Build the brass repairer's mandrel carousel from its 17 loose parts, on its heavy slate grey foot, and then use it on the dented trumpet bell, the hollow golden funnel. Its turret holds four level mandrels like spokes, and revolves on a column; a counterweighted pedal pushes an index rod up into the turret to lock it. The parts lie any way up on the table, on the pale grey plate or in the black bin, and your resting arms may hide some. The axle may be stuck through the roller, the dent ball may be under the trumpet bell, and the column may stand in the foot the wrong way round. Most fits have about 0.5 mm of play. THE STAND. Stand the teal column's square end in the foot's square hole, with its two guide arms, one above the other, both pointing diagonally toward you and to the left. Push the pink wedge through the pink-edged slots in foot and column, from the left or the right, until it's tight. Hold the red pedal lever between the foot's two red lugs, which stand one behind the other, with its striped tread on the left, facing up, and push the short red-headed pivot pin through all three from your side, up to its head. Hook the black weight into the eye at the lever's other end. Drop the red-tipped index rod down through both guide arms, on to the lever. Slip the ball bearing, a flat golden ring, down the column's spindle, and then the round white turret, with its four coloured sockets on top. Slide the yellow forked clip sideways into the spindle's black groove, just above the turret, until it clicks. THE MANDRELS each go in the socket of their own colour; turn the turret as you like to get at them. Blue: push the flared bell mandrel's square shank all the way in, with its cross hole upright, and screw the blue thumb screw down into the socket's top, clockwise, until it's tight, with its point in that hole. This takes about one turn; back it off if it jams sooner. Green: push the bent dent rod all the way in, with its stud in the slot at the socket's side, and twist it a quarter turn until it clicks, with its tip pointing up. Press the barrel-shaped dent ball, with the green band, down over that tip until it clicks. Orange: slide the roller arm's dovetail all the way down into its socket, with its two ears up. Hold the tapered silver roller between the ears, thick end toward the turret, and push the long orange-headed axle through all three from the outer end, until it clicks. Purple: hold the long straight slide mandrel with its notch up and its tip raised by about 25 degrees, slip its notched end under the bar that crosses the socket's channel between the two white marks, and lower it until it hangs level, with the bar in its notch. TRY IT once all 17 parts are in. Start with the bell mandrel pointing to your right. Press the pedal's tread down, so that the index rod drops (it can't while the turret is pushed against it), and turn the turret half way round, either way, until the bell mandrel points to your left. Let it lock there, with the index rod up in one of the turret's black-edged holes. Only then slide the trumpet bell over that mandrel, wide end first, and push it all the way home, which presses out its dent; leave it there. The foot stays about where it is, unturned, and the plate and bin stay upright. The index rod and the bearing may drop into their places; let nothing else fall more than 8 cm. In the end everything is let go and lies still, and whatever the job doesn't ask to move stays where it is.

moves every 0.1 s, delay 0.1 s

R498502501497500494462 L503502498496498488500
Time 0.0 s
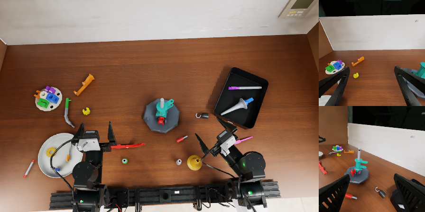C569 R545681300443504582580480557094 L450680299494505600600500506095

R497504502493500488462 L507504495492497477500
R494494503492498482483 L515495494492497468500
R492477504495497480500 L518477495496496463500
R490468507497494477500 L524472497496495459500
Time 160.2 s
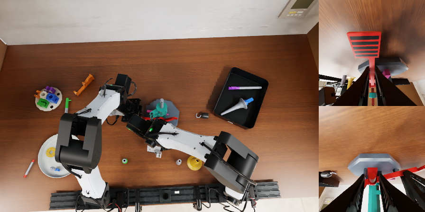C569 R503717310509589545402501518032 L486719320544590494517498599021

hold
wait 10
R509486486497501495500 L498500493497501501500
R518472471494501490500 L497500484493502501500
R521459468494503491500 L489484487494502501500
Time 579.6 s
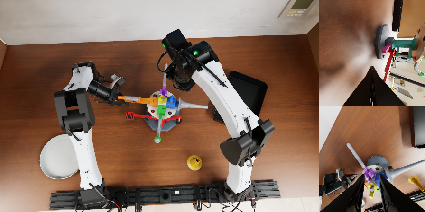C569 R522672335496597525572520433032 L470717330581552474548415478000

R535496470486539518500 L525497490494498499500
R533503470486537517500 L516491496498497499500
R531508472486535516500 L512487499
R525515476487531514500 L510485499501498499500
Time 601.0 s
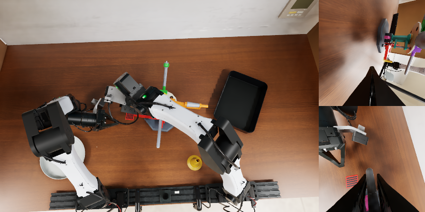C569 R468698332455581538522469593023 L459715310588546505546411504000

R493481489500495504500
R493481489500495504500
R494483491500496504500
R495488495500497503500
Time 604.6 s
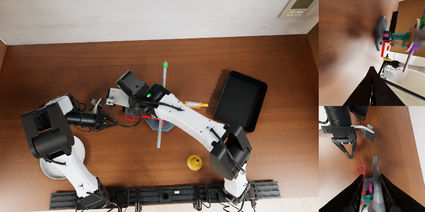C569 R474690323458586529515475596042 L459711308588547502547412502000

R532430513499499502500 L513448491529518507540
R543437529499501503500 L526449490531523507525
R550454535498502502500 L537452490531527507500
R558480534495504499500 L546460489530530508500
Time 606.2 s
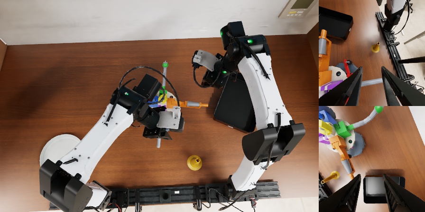C569 R548674341470594516543498590048 L514677287560577476477488403041

R508498489 L543538479511536498500
R502497492 L535540481507533497500
R501497493 L530541483504530496500
R501496493 L525541489502523496500
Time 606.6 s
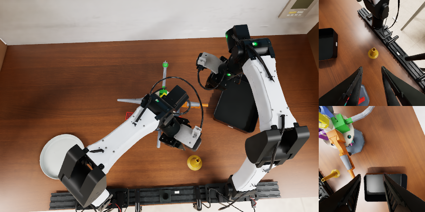C569 R550675339470594516544499590048 L526687280550579465445498417041

R501496493 L523539491500518496500
R502496494 L518535486497513498500
R501498497 L513532479495509500500
L508524481495506501500
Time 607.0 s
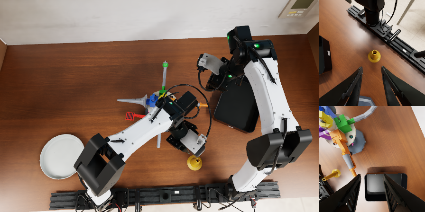C569 R551674338469594517544498590048 L532697279547579459432503427041

L502521484494504502500
L500519488494503503500
L500519489494503503500
L500519489494503502500
L500518489495503502500
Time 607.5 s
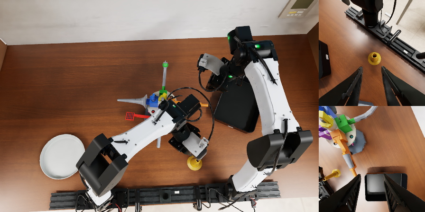C569 R551674338469594517544499590048 L533698277546578458430503428041

L500514491496502502500
L501508494
L501503498
hold
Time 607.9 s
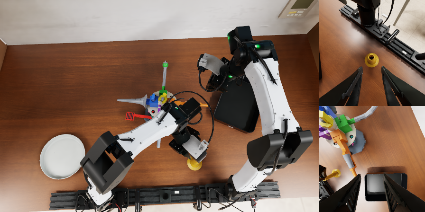C569 R551674338469593517544498590048 L533702275544577454429499430041

hold
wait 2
L505509495
L510516491
L508516489
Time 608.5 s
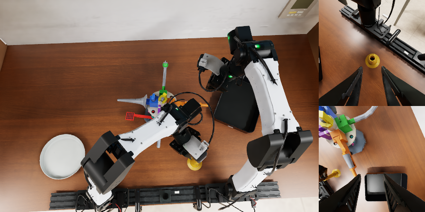C569 R551674338469593517544498590048 L534704275545577455428501430041

L506515491498498503500
L505512494499497502500
L505511495499498502500
L504510495499498503500
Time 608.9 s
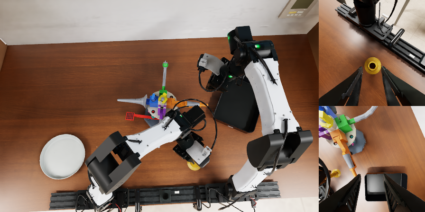C569 R551674338469593517544498590048 L537709271545577454428501431041

L503507498499498502500
L502506498499498502500
L502506498499498502500
L503507497
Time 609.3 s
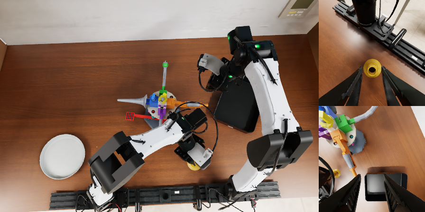C569 R551674338469593517544498590048 L538711270544577453428500431041

L503508496
L501505498
L500503499500498502500
hold
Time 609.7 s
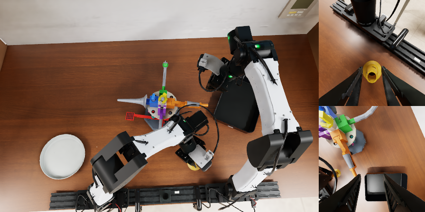C569 R551674338469593517544498590048 L539713269544577453427499431041

hold
hold
L499500502
L499500502
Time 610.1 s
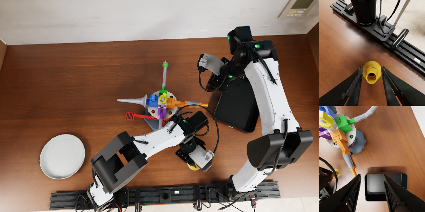C569 R551674338469593517544498590048 L539713268544577453428499431041

L499500502
hold
L500500501500499500460
L500499501500500500460
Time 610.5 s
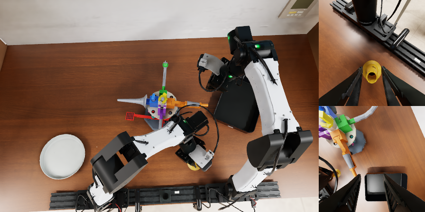C569 R551674338469593517544498590048 L539713269543577454429498430030

L500499501500500500481
L500499500500500500481
L500499501500500500481
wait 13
R500500500 L498482497495495503490
R500499500 L494465494489490506490
L494447499485481505490
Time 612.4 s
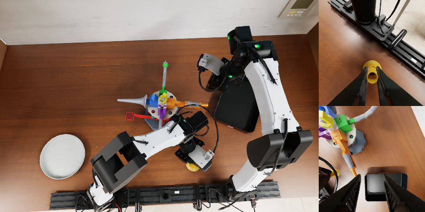C569 R551674338469594517544499590048 L538712267540577451430492429020

L496433505484474502490
L492425513482468500490
L486426516480465501490
L479433517478464501490
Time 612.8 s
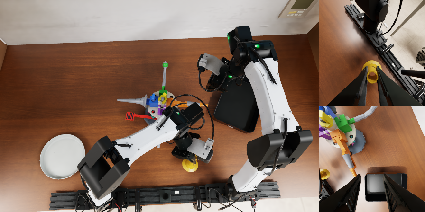C569 R551674338469594517544499590048 L533695269547573450451474416020

L476438518478464501490
L472443519477465501490
L469446521478465500490
L466452523478465499490
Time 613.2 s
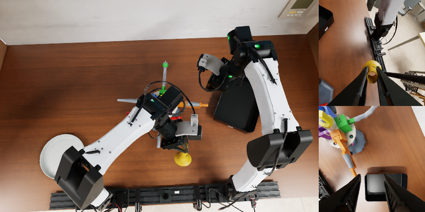C569 R551674338469594517544499590048 L524679276561566457488454412020

L464456523479465498490
L462462524479465498490
L461466524480465497490
L459471525480465497490
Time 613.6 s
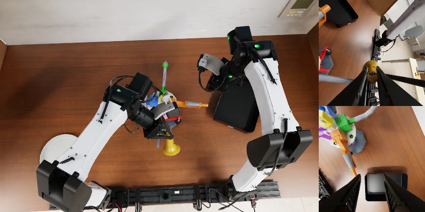C569 R551674337469594516544499590048 L511668285574560470522436427020

L458474525480466496490
R499499499 L456479526480466495490
R500499497499499500500 L454482528481466495490
R484496490500493500500 L451485528482466494490
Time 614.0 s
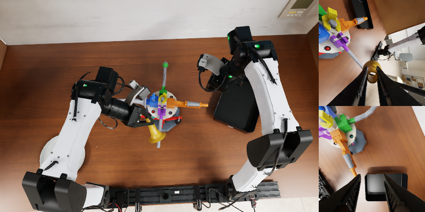C569 R551674337469594516544499590048 L495663295582556489547423457020

R469493484501488500500 L450488529482466493490
R453491479502482501500 L447494530481466492490
R443489475504479501500 L444499531480467492490
R444491478505480502500 L440508532478467490490
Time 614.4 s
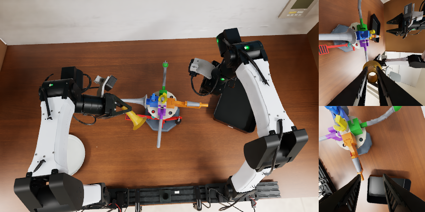C569 R541675333468594510533501594048 L477661306584553512554416493020

R447494480506482503500 L437513532477468489490
R457502486505487503500 L436519531476469488490
R465511487503490502500 L436523531476470488490
R479521484499494500500 L441532530474471486490
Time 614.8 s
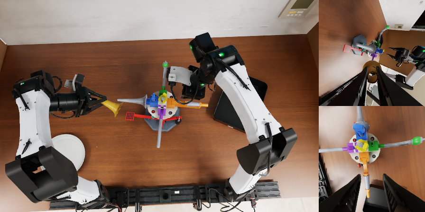C569 R524675329465593509515496599048 L454667318581551529542415533020

R487525483496496499500 L444539530472472485490
R495516486497498499500 L464543528471477485490
R497506490 L481543527470481485490
R497501493 L504531519476488487490
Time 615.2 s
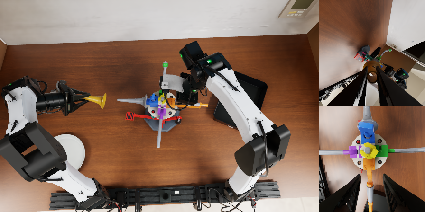C569 R520682326465594505510499599048 L437682328578550537518426565020

R497500493 L519520514481493490490
R498499493 L526507506488497493490
R498499493 L525503500492498495490
R498497494 L520502494494498495490
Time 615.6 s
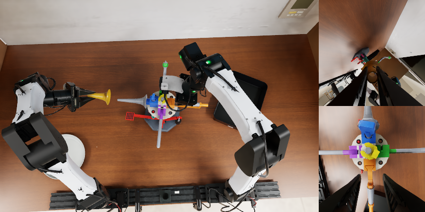C569 R520683325466594504510499599048 L440689334579551533508437577020

R499496497 L518498492496499496490
R500497499 L514493494499500497490
L510490496
L508490497
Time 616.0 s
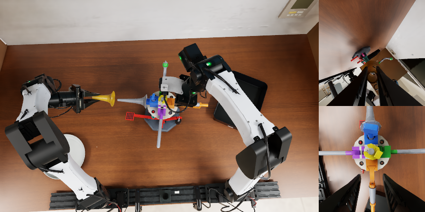C569 R520682324465594505510499599048 L443691333580551531506441580020

L507490497
L507490497
L507491497
L506492498
L504496499
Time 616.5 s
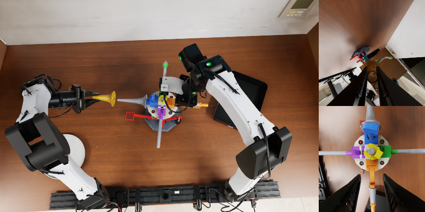C569 R520682324465594505510499599048 L444689332581550531506440580020

L502499499
hold
hold
hold
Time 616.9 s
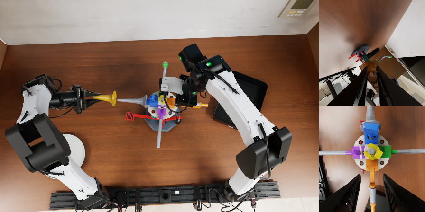C569 R520682324465594505510499599048 L445689332581549532505440580020

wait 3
R496510500 L503501497500498501490
R493520501 L507502493500496501490
R492522498 L512500493498496500490
R492520497 L514499495497498499490
R493517498 L516500498497499499490
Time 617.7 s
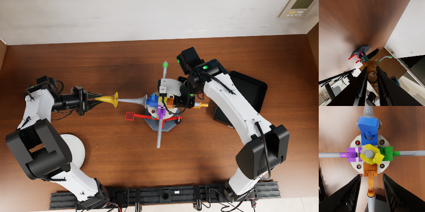C569 R518687325464593506510497599048 L447689330579550535505437578020

R494517498 L517502498497499499490
R496513498 L512501498497498499490
R498510498 L511500498497498498490
R499507499 L509501499497498499490
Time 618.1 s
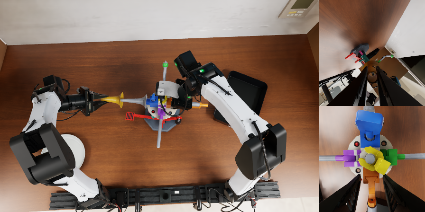C569 R517690325464593506510497599048 L453689330579550535505437578020

R499507499 L510501499497499499490
R498507499 L510501499497499499490
R498507499 L508501499
R499506499 L508502499
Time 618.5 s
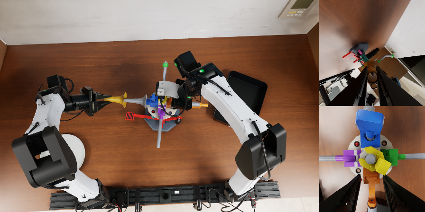C569 R516690325464593506510497599048 L456688330579550535504438578020

R500506500 L507502499
R500505500 L506502499
R500503500 L503502499
L501502500
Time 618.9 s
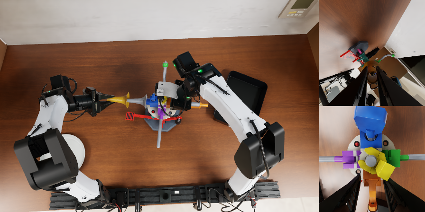C569 R516691324465593505510499599048 L459688329580549535503438579020

L499502500
L499502500
L499502500
L499502500
L499502500
L499502500
L499502500
L499502500
L499502500
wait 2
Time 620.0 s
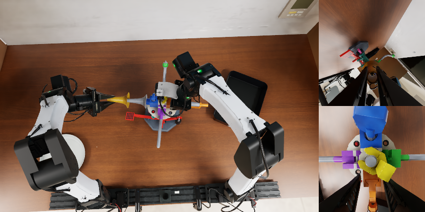C569 R516692324465594505510499599048 L459688329579550535503439579020

R500500500500499500460
R500500500500499500460
R500500500500499500471
R500500500500499500471
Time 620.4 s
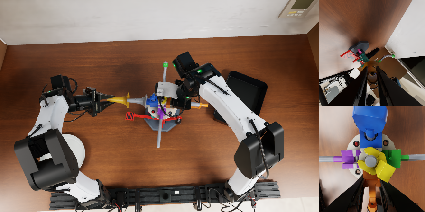C569 R516692324465594505510498599030 L459689329579550535503439579020

R500500500500499500471
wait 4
L506500500
R500499500 L512500499
L518500498
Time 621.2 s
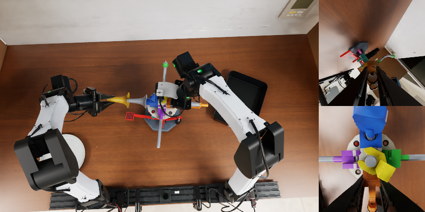C569 R516692324465594505510498599030 L459689330579550535503439579020

L520497497
L520497497
L519497497
L518497497
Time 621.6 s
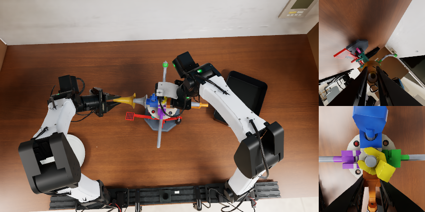C569 R516692324465594505510498600030 L465689329580549535504438579020

L518498497
L518498497
L518498497
R499499500 L517498497
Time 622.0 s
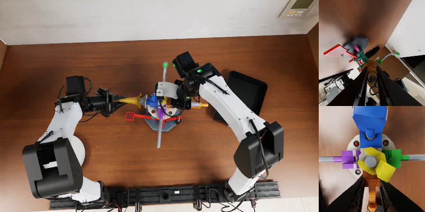C569 R516692325465594505510498600030 L471689329580549535504438579020

R498499500 L515499498
R496499500 L512499498
R494499500 L512499497
R492499500 L512499498
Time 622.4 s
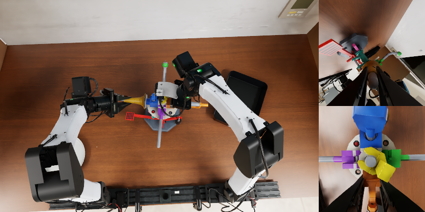C569 R516692325465594505510499600030 L475689329579550535503439579020

R489499500 L514499498
R489499500 L513499499508501499490
R489500500 L512498499516501498490
R489500499 L511498497519501498490
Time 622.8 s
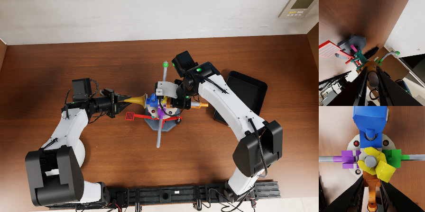C569 R516692325466594504510499599030 L475689329578547541502433574020

R489500499 L510498497519501498490
R489500499 L510499496503502499490
R489500499 L511501495487503500490
R489500500 L511499497480503501490
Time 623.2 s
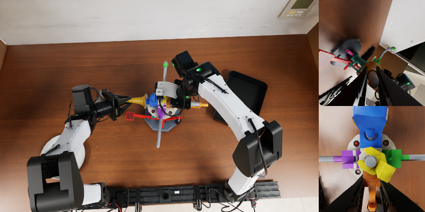C569 R516692325467594504510499599030 L476689328578540548500423564020

R490500500 L511498499480504500490
R490500500 L512499499480505499490
R490500500 L512499499480505499490
R490500500 L512499500480505499490
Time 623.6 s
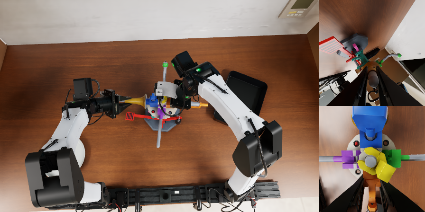C569 R516692325467594504510499600030 L476689328577553536500444583020

R490500500 L512499499479505499490
R490500500 L511498501495504498490
R490500500 L510497502511504497490
R490500500 L510497500520503496490
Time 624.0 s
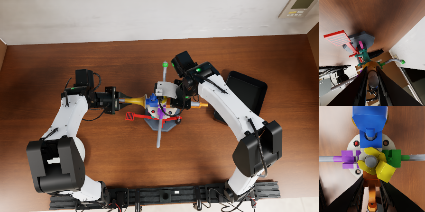C569 R516692325467594504510499599030 L476690329576559526502458591020

R490500500 L510497498522503497490
R493500500501500502490 L508497497513503497490
R496500500 L505498497505503498490
R498500500 L504498497501503498490
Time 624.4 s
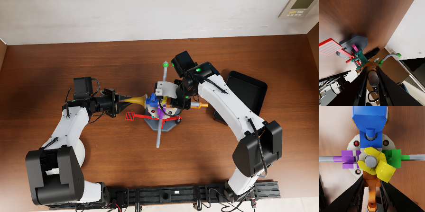C569 R516692325467594504511499599030 L476689329577552537502440580020

R500500500 L502498497501503498490
R503500499 L500498498501503498490
R503500499 L500498498501503498490
R503500499 L501498499502503498490
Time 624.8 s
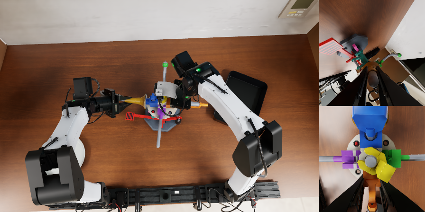C569 R516692325467594504510499600030 L476689329577552537502440580020

R503500499 L502497500502503498490
R503500499 L502498499502503498490
R503500499 L502498499501503498490
L502498499501503498490
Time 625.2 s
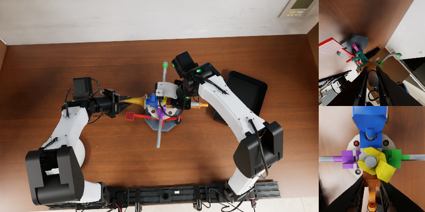C569 R516692324466594505510498600030 L476689328578551537502440580020

L502498500501502498490
L502498500
L502498500
L502498500
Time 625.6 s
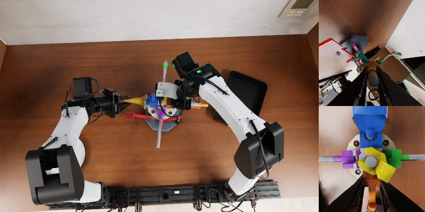C569 R516692324466594505510498599030 L476689329578551536503439579020

L502499500
hold
hold
R497499499 L503499500
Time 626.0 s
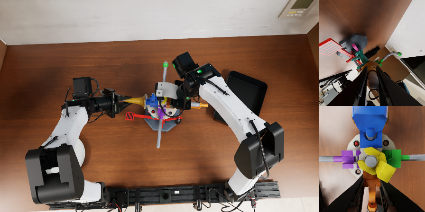C569 R516692324465594505510498599030 L476689329579550536503439579020

R494499499 L506499499
R491499500 L509499499
R490499501 L511499498
R490499502 L511499498506500499490
R490499502 L510499498513500498490
R490499502 L510499496503500499490
